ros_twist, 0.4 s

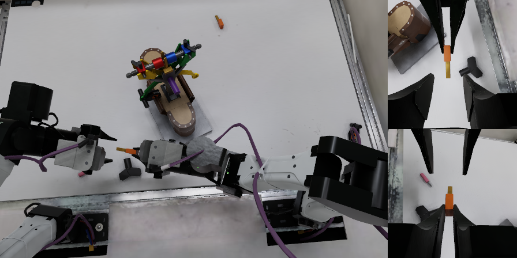R 158 103 140, 26 96 -10, 94 -23 26, 11. L 159 156 172, -3 -80 -60, -93 24 -27, 44. Camera -30 -28 804, 33 -1 -94, -7 -100 -1

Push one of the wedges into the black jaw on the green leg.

right_twist: {linear: {x: 0.000, y: 0.000, z: 0.000}, angular: {x: 0.00, y: 0.00, z: 0.00}}
right_gripper: {position: 0.000}
left_twist: {linear: {x: 0.000, y: 0.000, z: 0.000}, angular: {x: 0.00, y: 0.00, z: 0.00}}
left_gripper: {position: 0.044}
